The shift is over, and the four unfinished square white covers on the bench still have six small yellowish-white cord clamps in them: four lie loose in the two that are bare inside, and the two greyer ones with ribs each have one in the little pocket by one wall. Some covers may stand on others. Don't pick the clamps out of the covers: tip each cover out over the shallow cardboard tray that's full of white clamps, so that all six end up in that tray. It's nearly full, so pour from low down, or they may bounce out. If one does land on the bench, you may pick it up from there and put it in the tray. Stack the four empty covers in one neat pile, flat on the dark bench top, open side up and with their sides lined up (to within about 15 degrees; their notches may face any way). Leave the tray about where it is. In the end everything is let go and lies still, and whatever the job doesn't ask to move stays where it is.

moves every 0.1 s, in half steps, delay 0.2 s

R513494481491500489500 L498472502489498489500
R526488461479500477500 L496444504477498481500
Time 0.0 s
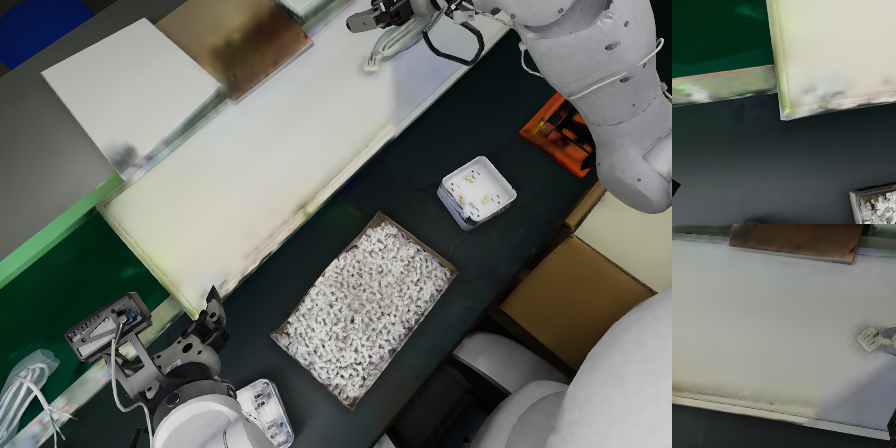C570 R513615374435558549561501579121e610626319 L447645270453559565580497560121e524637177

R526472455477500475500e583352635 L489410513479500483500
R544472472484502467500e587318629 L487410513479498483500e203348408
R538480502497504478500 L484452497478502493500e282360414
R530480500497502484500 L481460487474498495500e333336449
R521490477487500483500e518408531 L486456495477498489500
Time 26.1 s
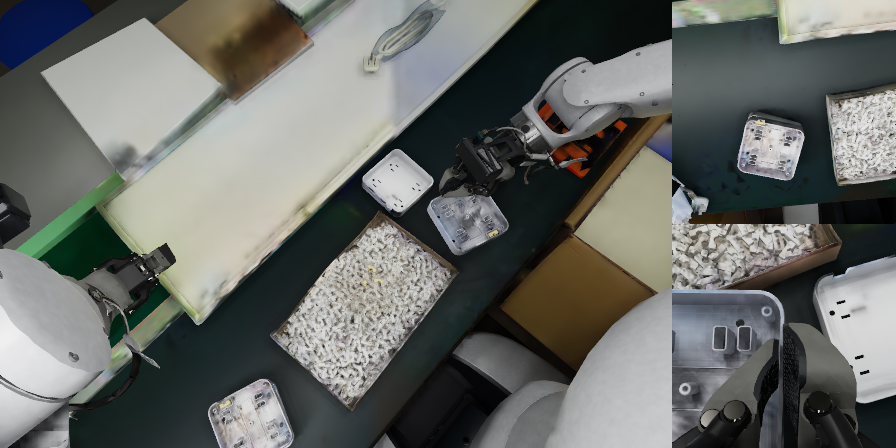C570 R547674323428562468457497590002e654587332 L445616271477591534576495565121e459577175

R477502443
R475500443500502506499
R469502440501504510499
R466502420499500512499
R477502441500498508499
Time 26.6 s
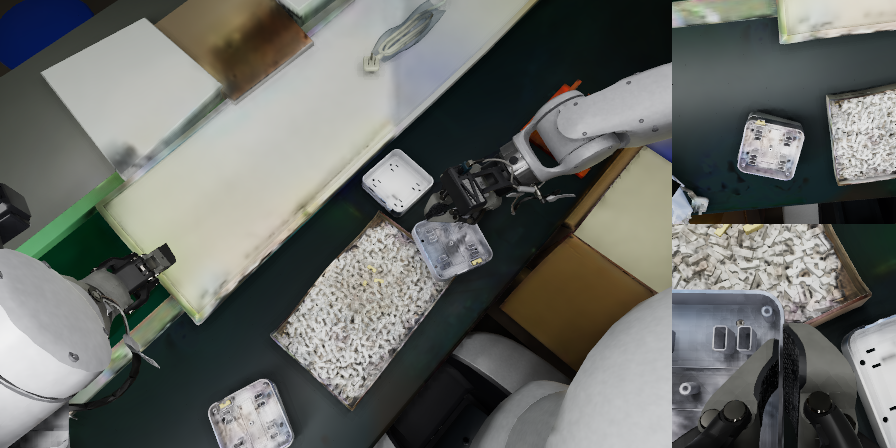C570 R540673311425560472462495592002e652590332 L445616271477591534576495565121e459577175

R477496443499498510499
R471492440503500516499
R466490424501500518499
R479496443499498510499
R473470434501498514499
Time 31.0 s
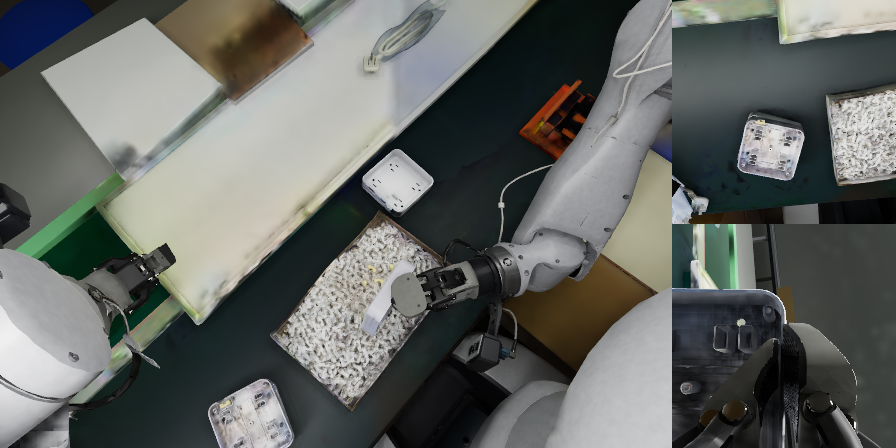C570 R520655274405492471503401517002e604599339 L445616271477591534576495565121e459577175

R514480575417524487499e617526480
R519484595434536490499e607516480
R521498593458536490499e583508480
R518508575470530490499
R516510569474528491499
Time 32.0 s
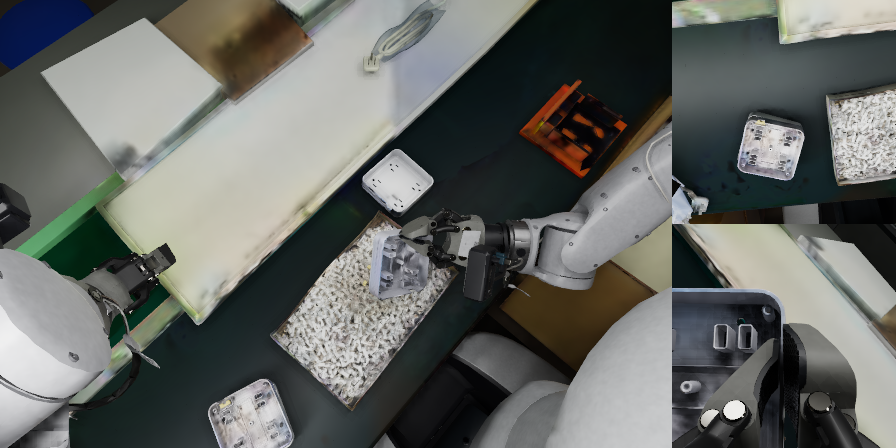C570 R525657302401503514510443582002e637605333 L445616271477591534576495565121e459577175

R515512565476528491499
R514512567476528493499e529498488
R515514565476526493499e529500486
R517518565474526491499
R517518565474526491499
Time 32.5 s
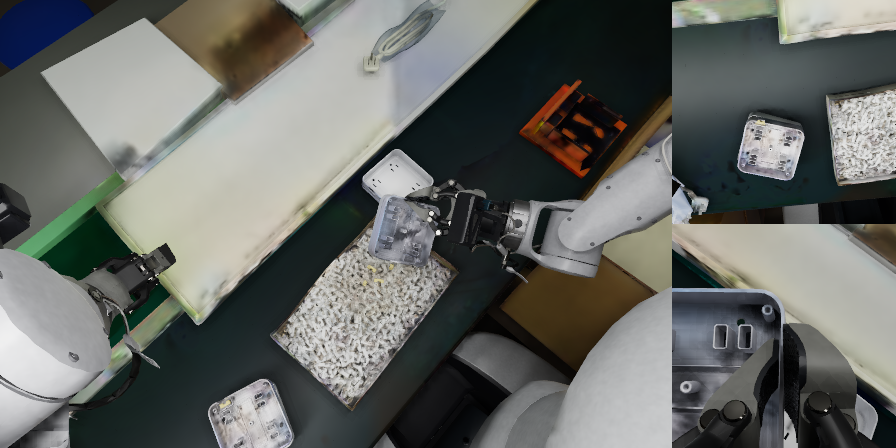C570 R529661319408517536528462588002e644605330 L445616271477591534576495565121e459577175

R513516563476528493499
R513518563476528493499
R513520561474526491499
R513520563474526491499e508504492
R511522563476526493499e505510490
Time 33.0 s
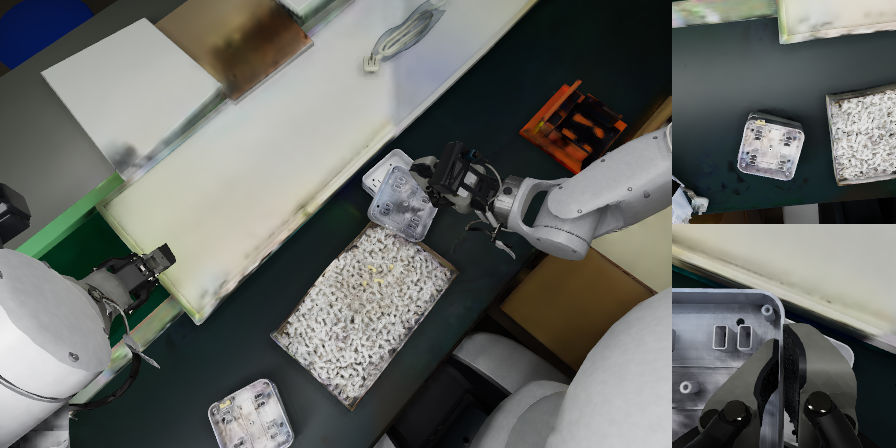C570 R533667335421535551546479586002e647604329 L445616271477591534576495565121e459577175

R513528561476528493499
R509534551476526493499
R506530544480522495499
R502522534486516495499
R501520522490512497499
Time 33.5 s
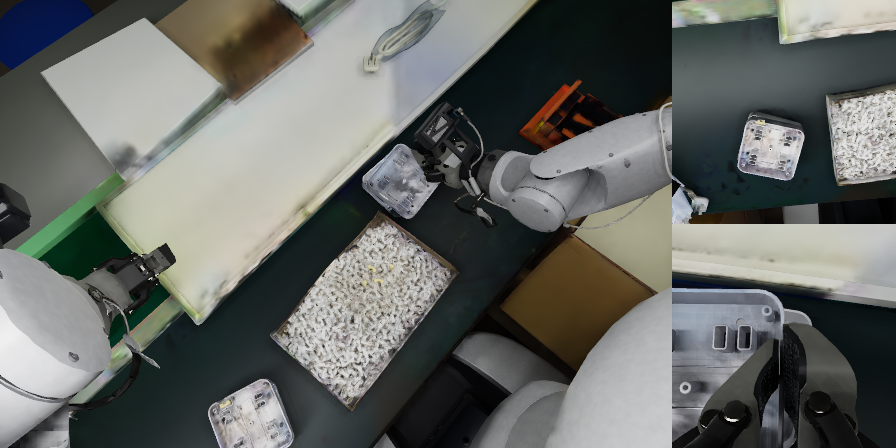C570 R536675348437553557564493576002e646606328 L445616271477591534576495565121e459577175

R499520514494508500499
R500522508496506498499
R500520504496506498499e497520488
R500514504496506500499e499518488
R500514504496504500499
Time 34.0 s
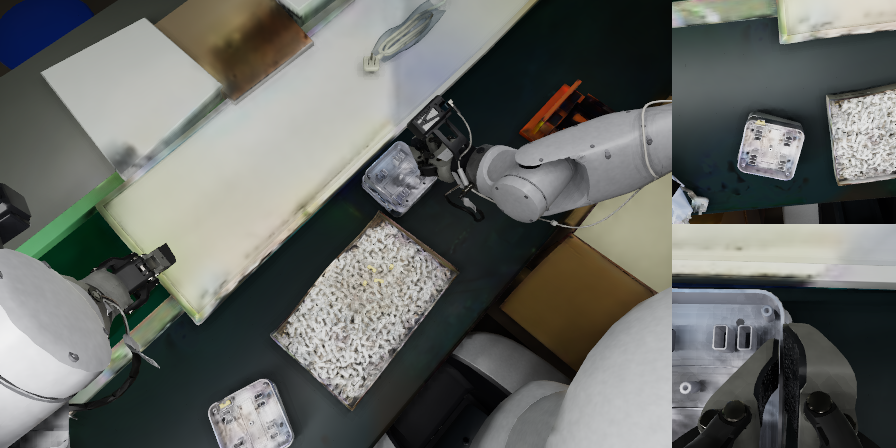C570 R537681352444559558570496571002e644609327 L445616271477591534576495565121e459577175

R500516506496504500499
R500514506496504500499
R500508504
hold
hold
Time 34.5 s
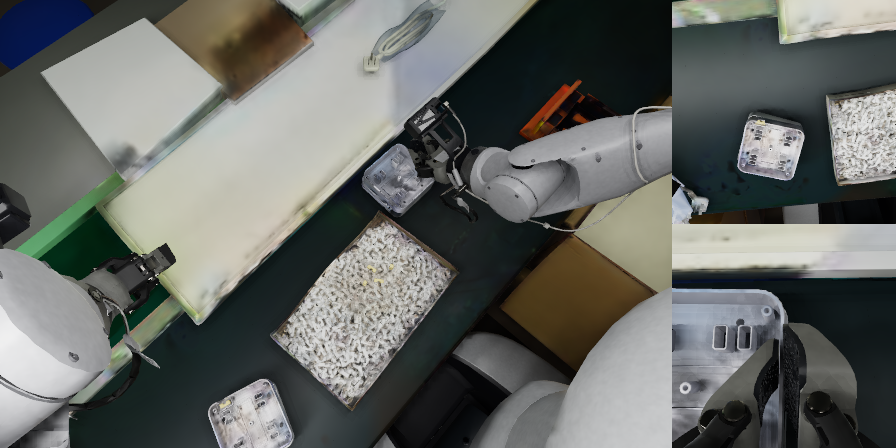C570 R537684353446561559573498569002e643611326 L445616271477591534576495565121e459577175

hold
hold
R500502500498500500540 L519516483506504504460
R500502500498500500540 L536532466510506509460
R500500502500500500540 L532530468506504506460
R500480502500500500540 L530532472506504506460
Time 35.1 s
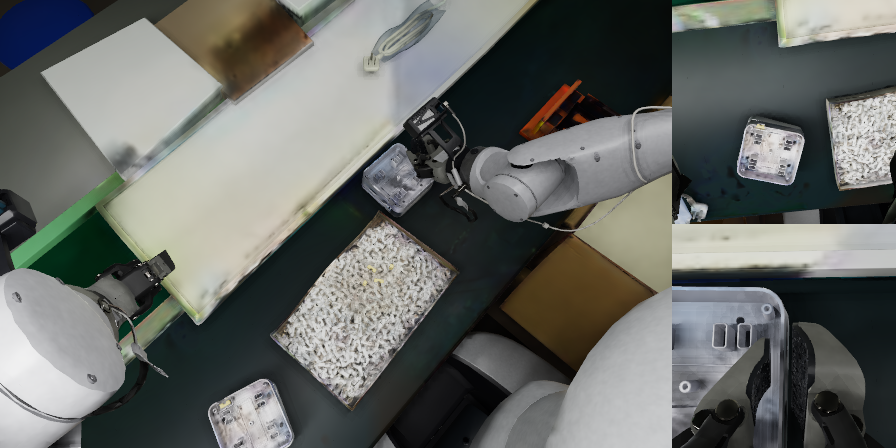C570 R537685353447561558573498569020e643611326 L447618270476590537577495563099e460578171

R500460500500500500540 L534540468512506509460e524490433
R498450504500500500540 L544552460510508507460e530486426
R498440504494498496540 L540558456508506506468
R498428504490496491536 L540558460510506509481
R496416508492496494521e513462517 L540560460508508506493
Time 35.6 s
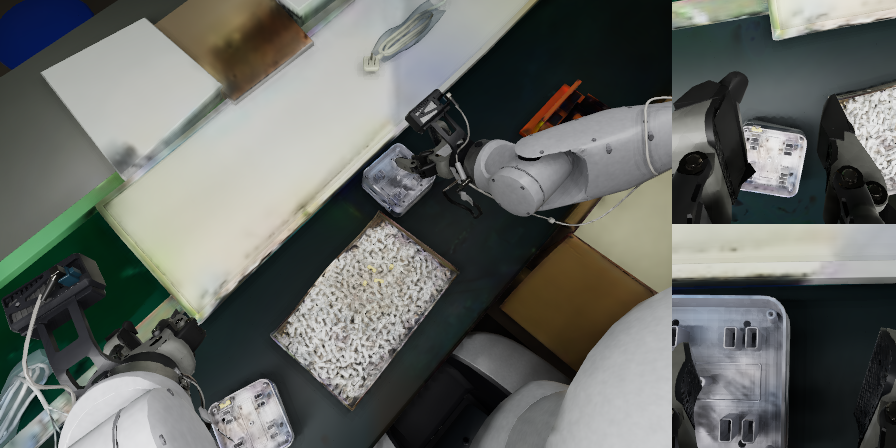C570 R537678353447563557572498569092e644608327 L455627262471584547580495559028e466577155

R496416508492496494508e511464513 L542562462506508506500
R498418506490494493500 L538562462508506506500
R498416508490494493500 L540562464508506504500
R495438510496496496500 L528546471
R494438508496496496500 L527546473504504502500
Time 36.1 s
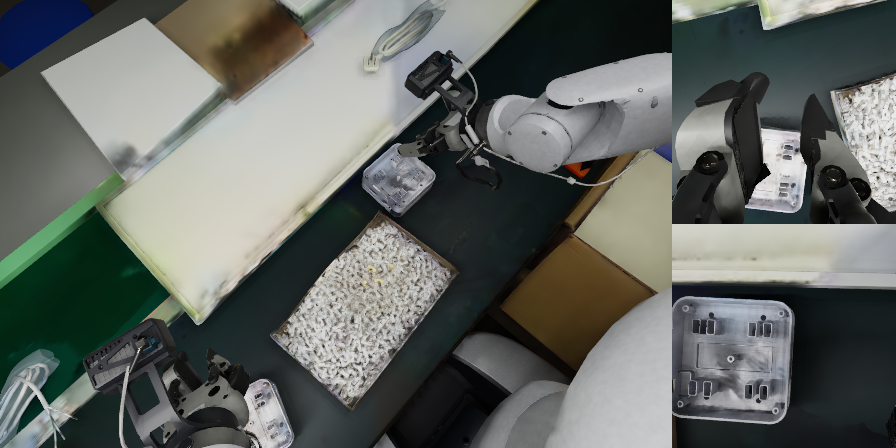C570 R537661352451573547569500572120e646599332 L463640255467576557584496554015e473572143

R498432502490496491500 L527548475508506506500
R496416506490496493500 L538566464506506504500
R494438508496496498500 L527546475
R494440508496496496500e492494506 L525548473502504502500
R498432502490496491500e485494509 L523550475508504506500
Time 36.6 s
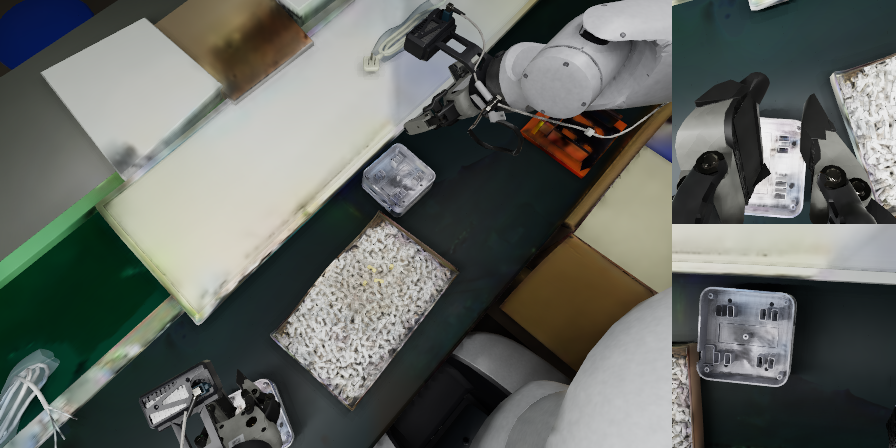C570 R537646353455580539567501575120e645592335 L469651249466570563586497550015e475571140

R492418506490496495500 L532564468506504502500
R494440506494496498500 L525548475
R494454506496498498500 L521540479500502502500
R498464502496498498500 L519536485504502504500
R496464502498496498500 L519538483
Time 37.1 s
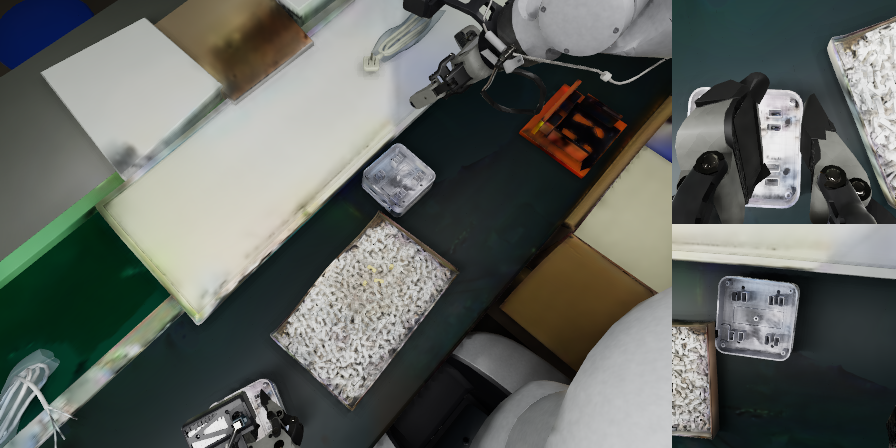C570 R537632353459585531564503577120e642589337 L474662244465565567588498547015e476573139

R498472502496498498500 L515532485502502500500
R496476504 L511524489
R498480502498498500500 L511522491
R498482500e498480506 L508516494500502500500
R498484500498500498500e498476506 L506514494502502502500
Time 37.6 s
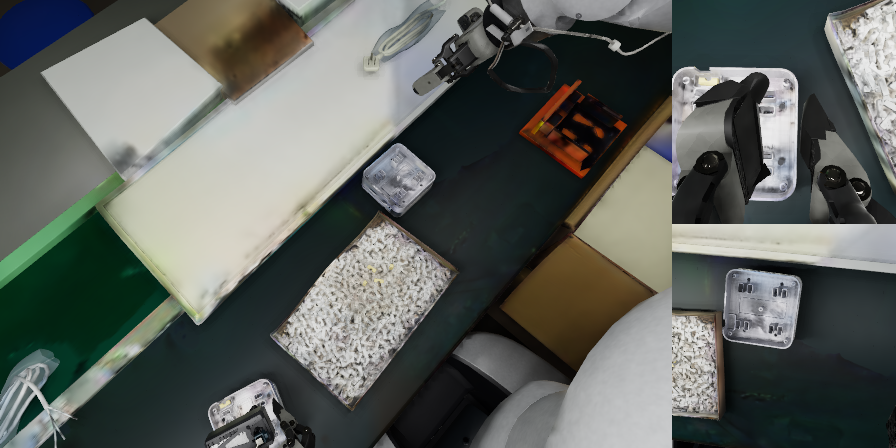C570 R537626353460587528563504577120e640587339 L477669241465563570589498546015e476577140

R502486504 L506516492
R500484504 L510516493
R500490500498498500500 L506512494
R498496498 L504506496
hold
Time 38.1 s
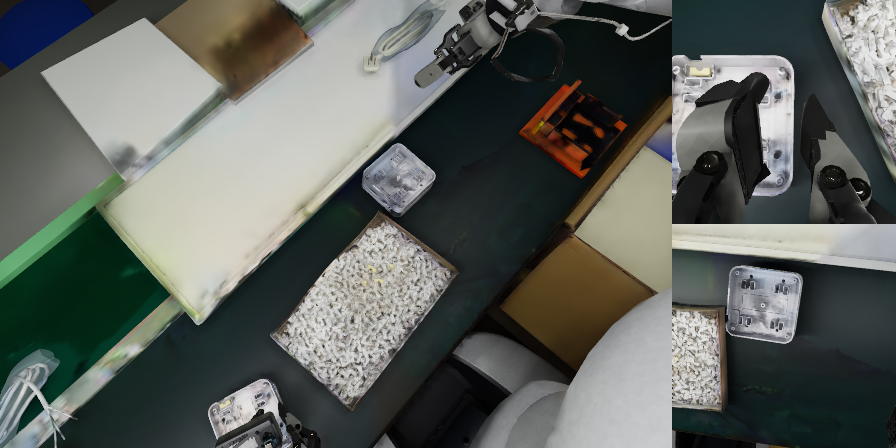C570 R537622353461588527563504578120e639584340 L479672240465562570589499545015e477579140

hold
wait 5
L500514504502502500500
L499528510
L497540512
L497540512
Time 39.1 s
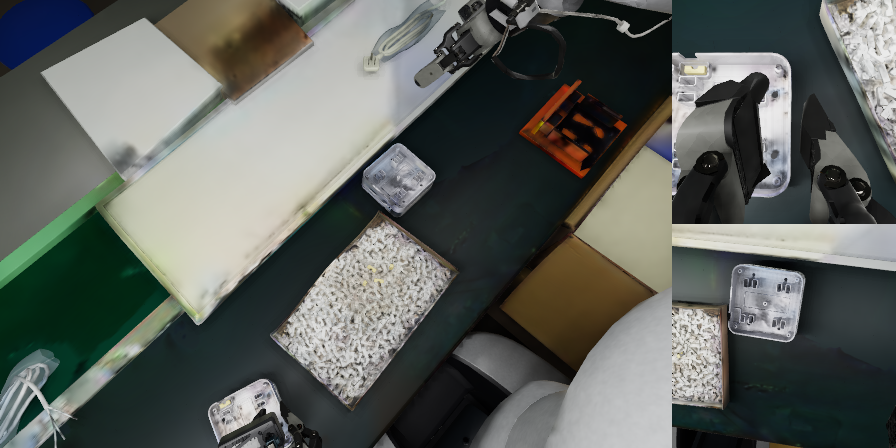C570 R537622353461588526562505578120e639584340 L479674240466561571590498545015e477581141

L495536510
L496530508
L496524508
L498518506
L498514506
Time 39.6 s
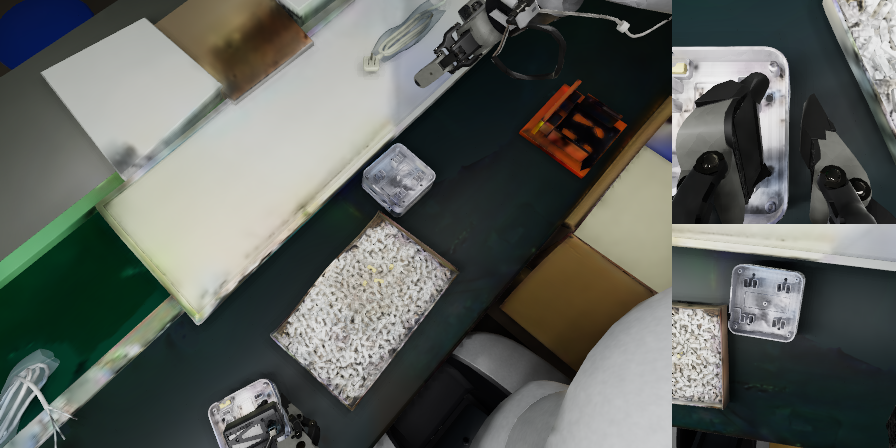C570 R537622353461588526562505578120e639584340 L478682243466561571590498544015e477588143

L498514506
L498514506
L498514506
L498510504
L498504502
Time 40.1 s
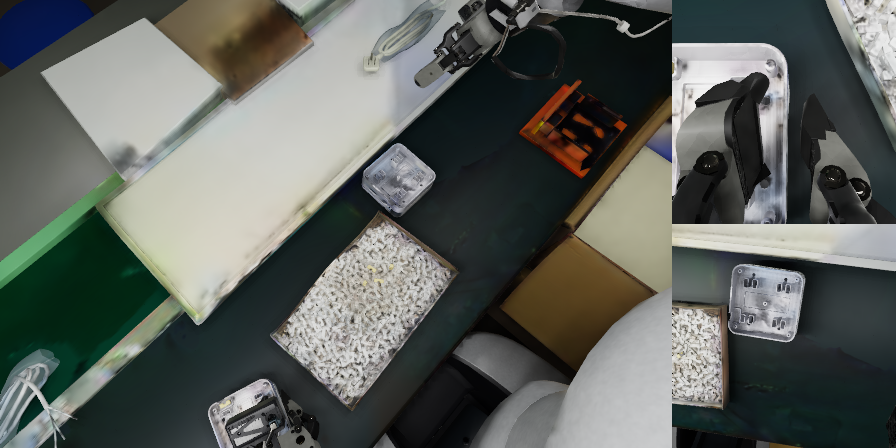C570 R537622353461588526562505578120e639584340 L478686244466562571590498544015e477592145

hold
hold
hold
L498498502500500500485
L498498500500500500485
L500500500500500500494
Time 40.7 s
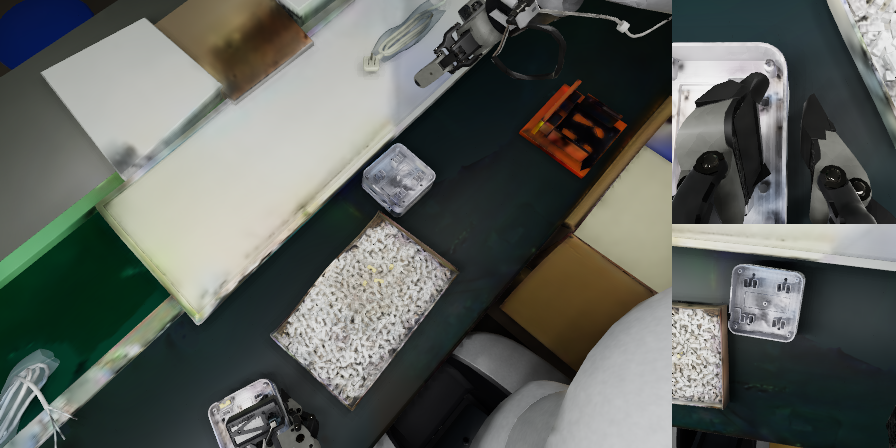C570 R537622353461588526562505578120e639584340 L478687244466561571590498544011e477592145

hold
L500472500
L500444500
L498426504
L496424504
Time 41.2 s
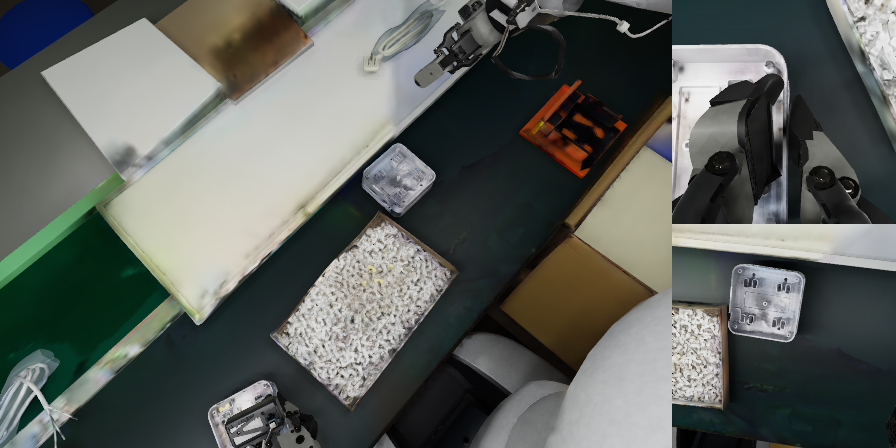C570 R537622353461588526562505578120e639584340 L478684244466562571590498544002e477590144

L498452504
L498480504
hold
hold
hold
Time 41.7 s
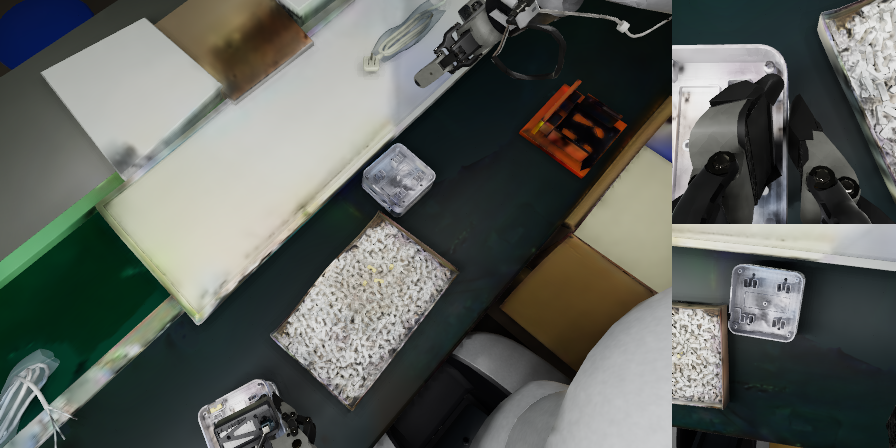C570 R537622353461588526562505578120e639584340 L478673244466562571590498544002e476583142

L515486525502508500499
L532476546502516500499
L543478564510516499499
L544488566516514497499
L543498562518514495499
L541502558518514495499
L543502558516512495499
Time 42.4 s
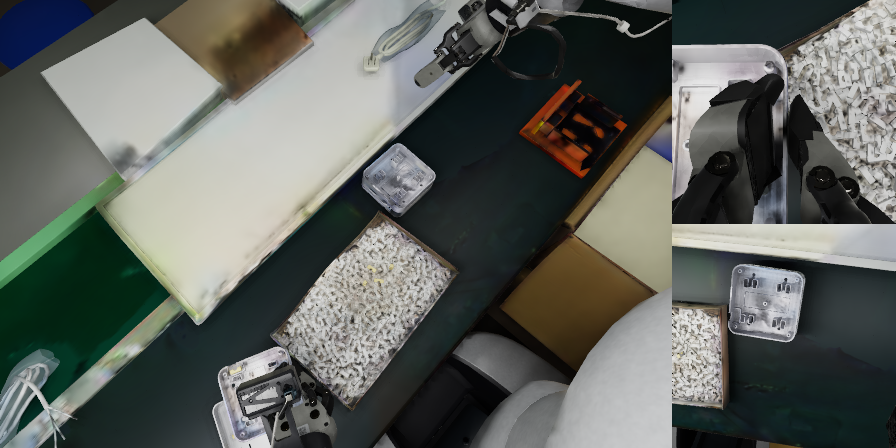C570 R537622353461588526562505578120e639584340 L486669257476556579594494533002e475589145

L545502560516512493499
L545492560516514493499
L543484558516514493499
L541478556516514493499e511538519
L539468556517514491499e511534517
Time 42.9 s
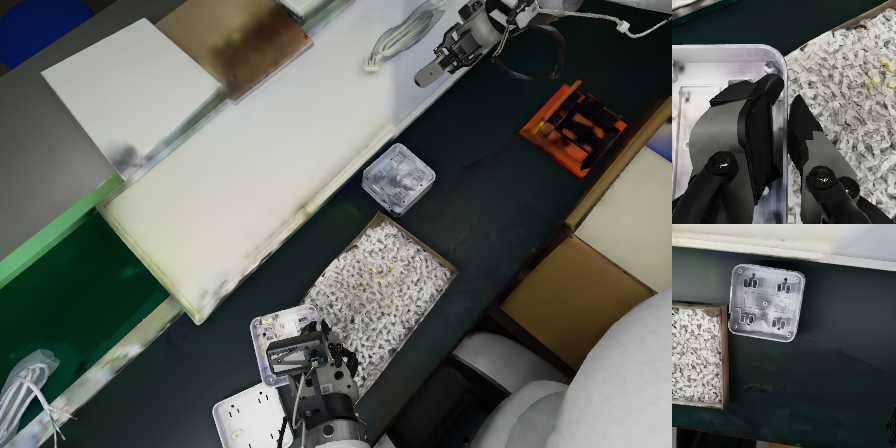C570 R537622353461588526562505578120e639584340 L497668272488545589597485520002e476599152

L539456558517514489499
L524470535513490451499
L505488512505468410499
L498504498500462396499
L496502500502460396499
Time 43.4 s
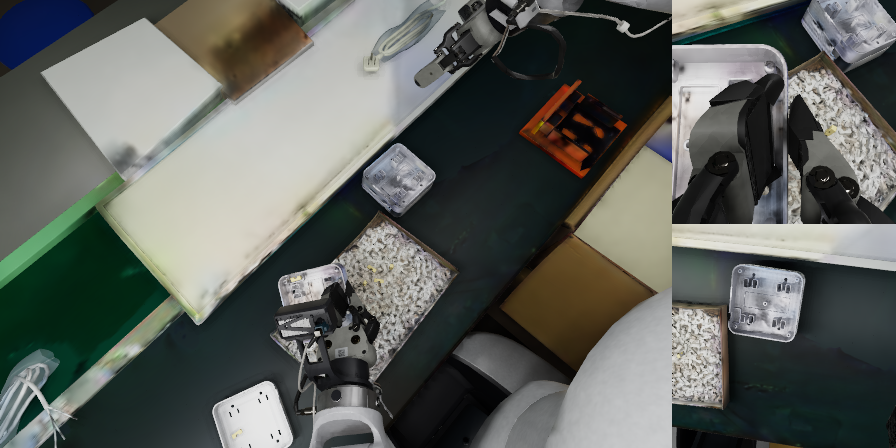C570 R537622353461588526562505578120e639584340 L506660284501534594588456515002e478606155

L496502500502460396499
L500502500500460394499e547530477
L498502500500460394499e551530477
L500500500502460394499
L498500500518478435499
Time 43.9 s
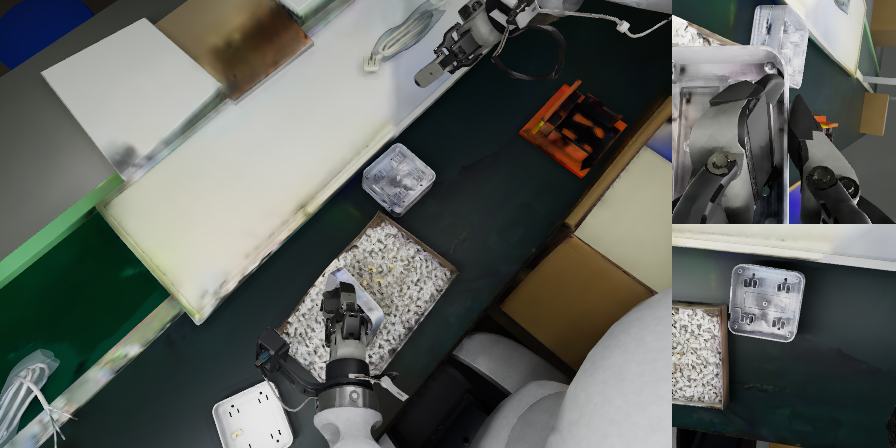C570 R537622353461588526562505578120e639584340 L507660284500534594504406534002e487612151

L498498500531492474499
L498512496531494482499
L500508498529494478499
L500508498525496473499
L500506498525498473499
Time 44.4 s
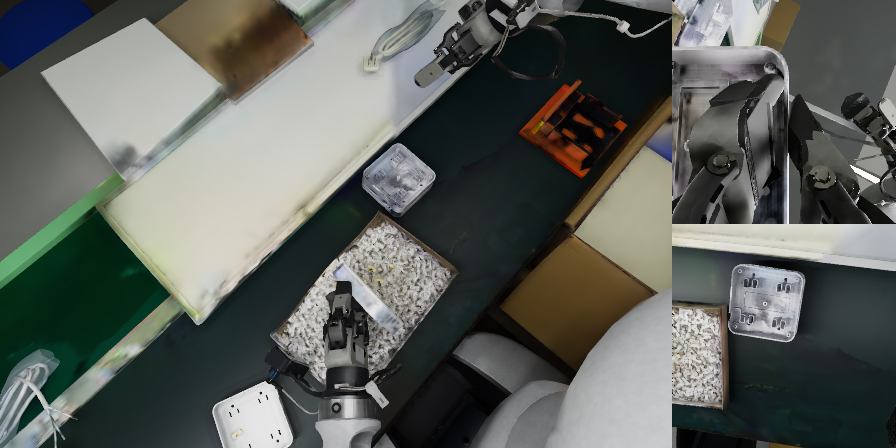C570 R537622353461588526562505578120e639584340 L507657285499515599459410514002e495617149

L498498498520498469499
L498494498512500463499
L498484500510500464499e522510497
L500482500510500466499e524510497
L500480500512502469499
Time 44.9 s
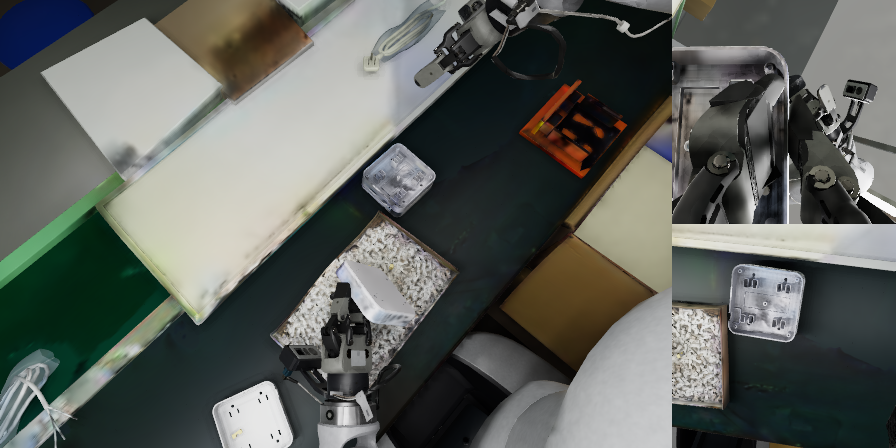C570 R537622353461588526562505578120e639584340 L507655284499495600435424496002e500621151

L500480500512502471499
L498490500507500484499
hold
hold
hold
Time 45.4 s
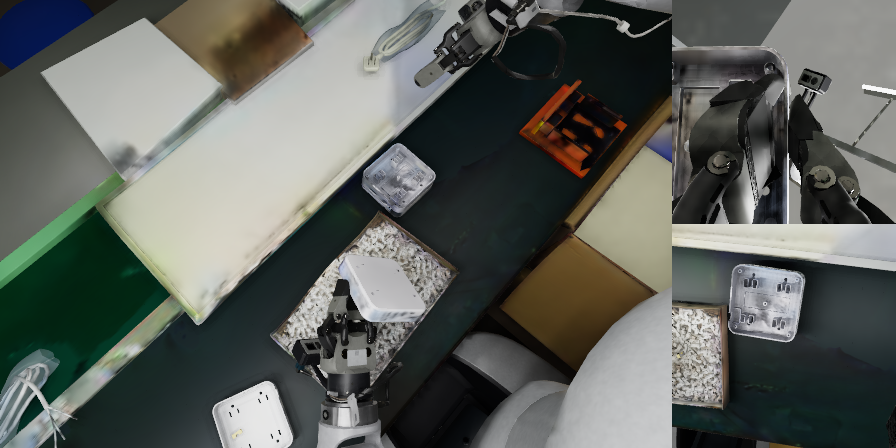C570 R537622353461588526562505578120e639584340 L506650284499487599419442491002e503623150

hold
L500502500500494546499
L500500500499488594499
L502502500498488610499
L502502498499488602499
L500500498499492564499
L498498498500492568499
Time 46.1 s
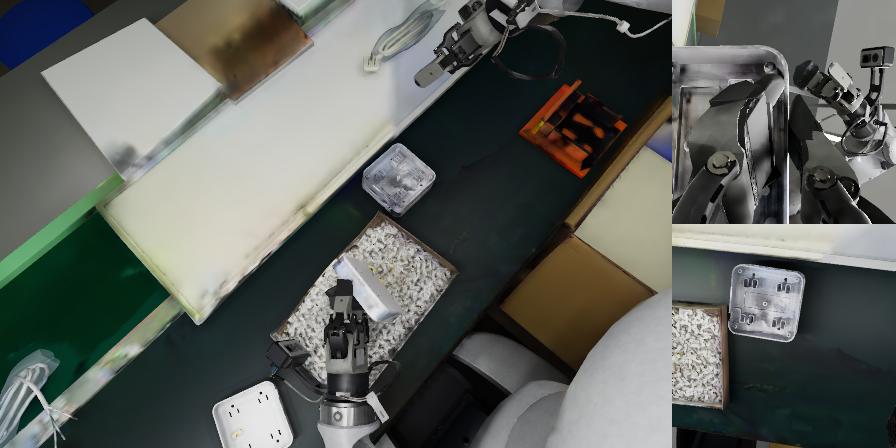C570 R537622353461588526562505578120e639584340 L507651285499487599470405487002e502623151

L500498500499490588499e526508493
L498498502501490564499e526508495
L496496500502488568499
L498498500501488598499
L513502521498502574499
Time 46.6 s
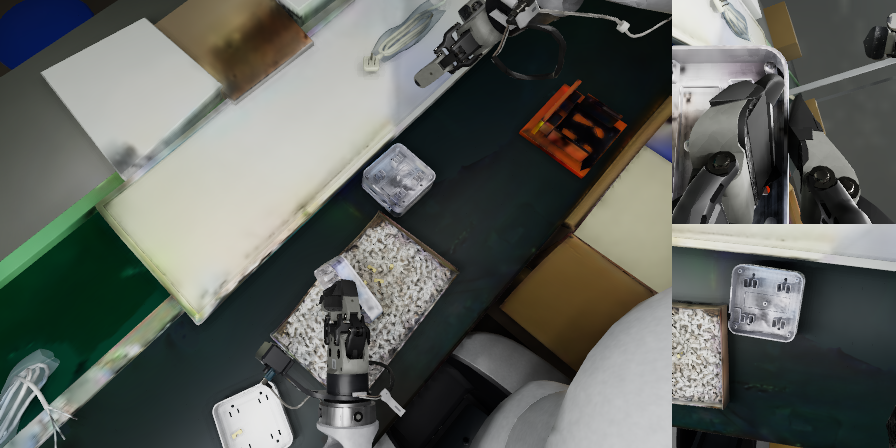C570 R537622353461588526562505578120e639584340 L507652285500487599535407488002e505624150

L530506542494518538499
L539508552493524528499
L539508552492524530499e486518543
L539508554492526530499
L535508554493524528499
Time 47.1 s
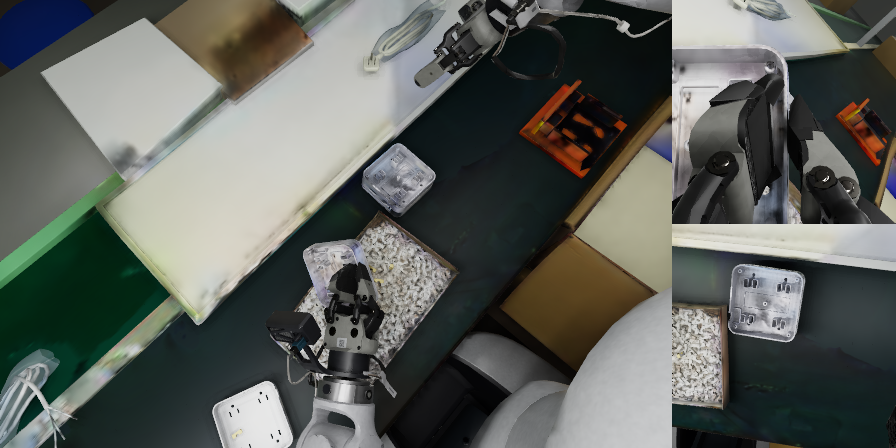C570 R537622353461588526562505578120e639584340 L513655292515494599575435485002e503626156

L537508554493524528499
L539510552493526528499
L539510554492526530499
L537512554492524530499
L539512552493524528499
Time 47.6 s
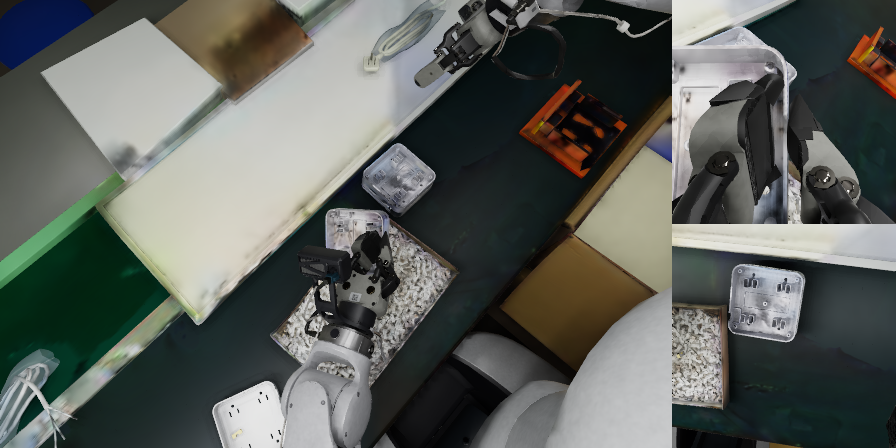C570 R537622353461588526562505578120e639584340 L522659304537509593584454471002e498629169

L539514552491526528499
L539514552493526528499
L537512554493526528499e496500580
L539516552490526530499e502496582
L537514554493524528499
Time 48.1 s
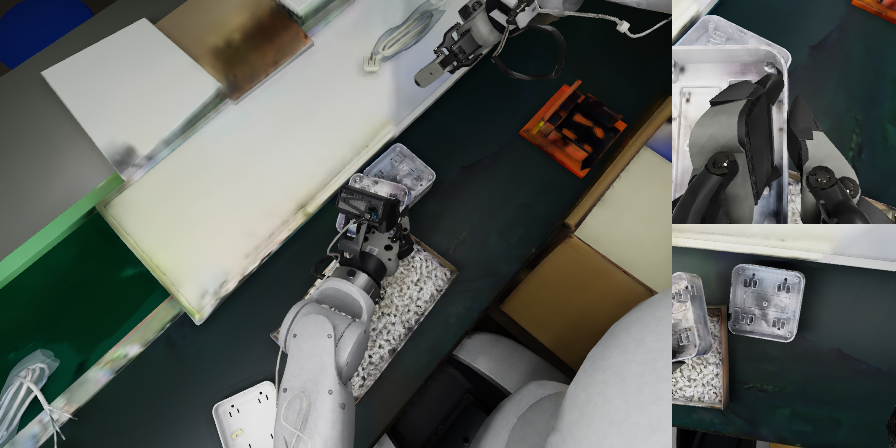C570 R537622353461588526562505578120e639584340 L532664317552528581585473455002e494629188

L537518552493524528499
L537524550492526530499
L534524546493524528499
L528524540493520524499
L520520529495516518499
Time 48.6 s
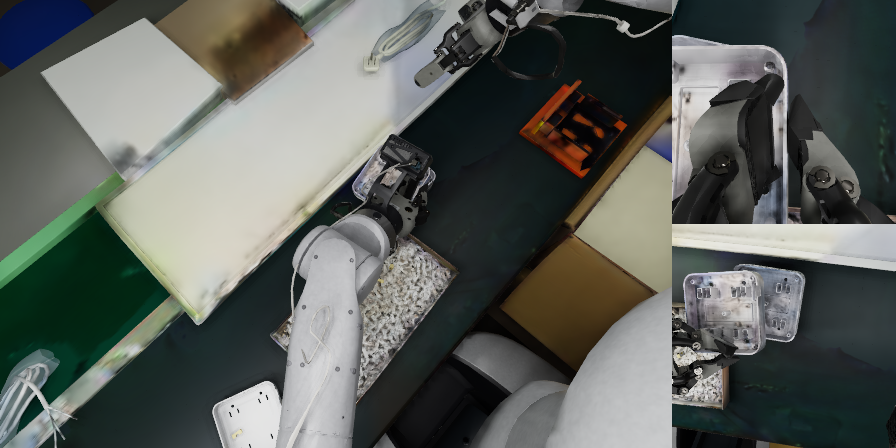C570 R537622353461588526562505578120e639584340 L541670329558548565578489438002e495626208

L513522517497512514499
L506524508497508510499
L506524504498506506499
L506518506498504506499
L504516504498504506499
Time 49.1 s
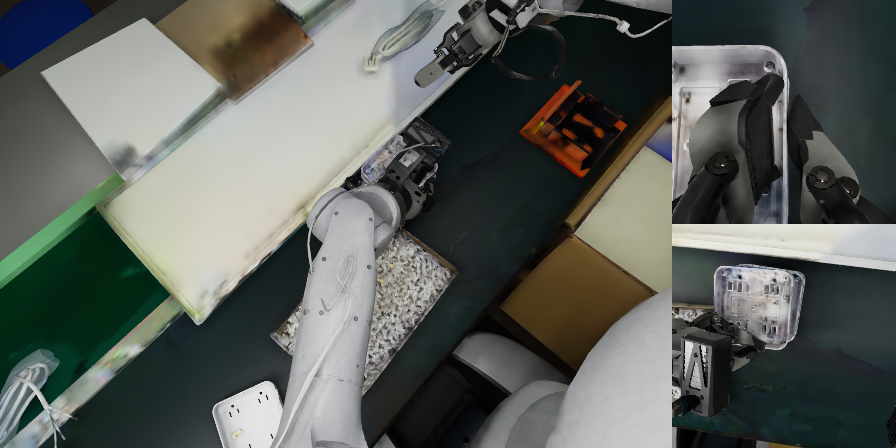C570 R537622353461588526562505578120e639584340 L544676334558558557572496430002e497622221

L504514504500504504499
L504514504500504504499
L504514502498504504499
L504508502
L502504502
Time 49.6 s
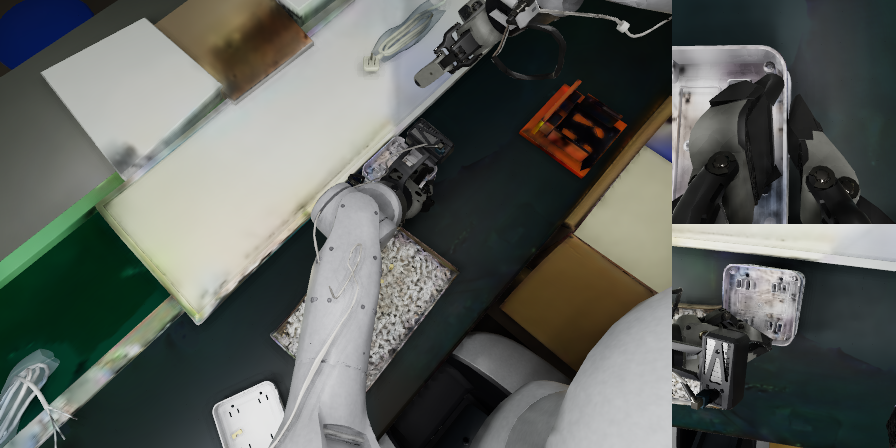C570 R537622353461588526562505578120e639584340 L545680335558561554570498428002e498621224

hold
hold
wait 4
L500502498500502502514
L500502498500502502514
L500474498500500500510
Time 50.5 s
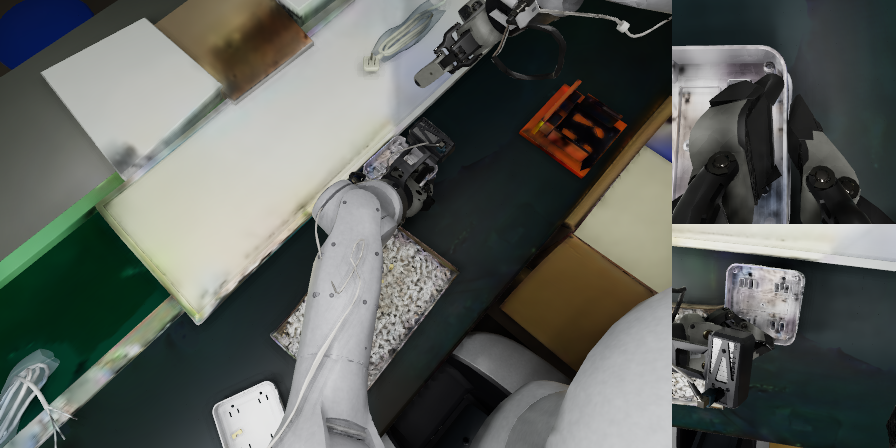C570 R537622353461588526562505578120e639584340 L545680335558561554569498428003e499620225

L498444500
L481444481504486498500
L464464458502474500500
L465482446500476500500
L469484446502478498500
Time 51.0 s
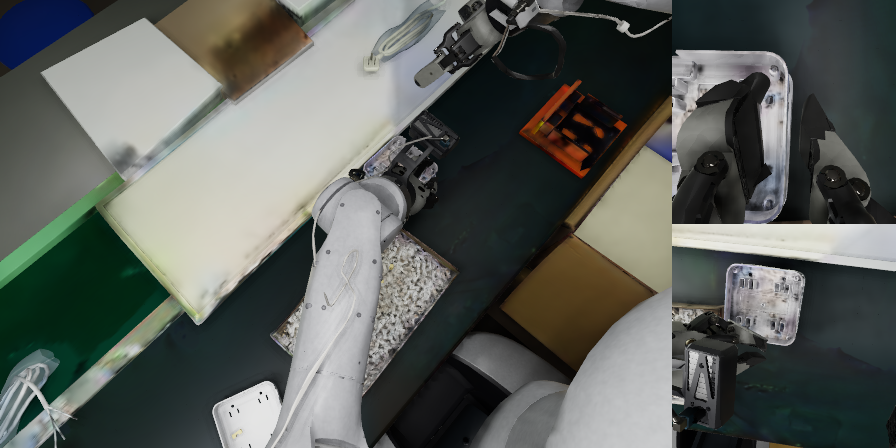C570 R537622353461588526562505578120e639584340 L543673332554562557573499432015e496621219

L461490442502476498500
L457498436500474500500
L459498438500474500500
L461500438502476498500
L457502438502476498500
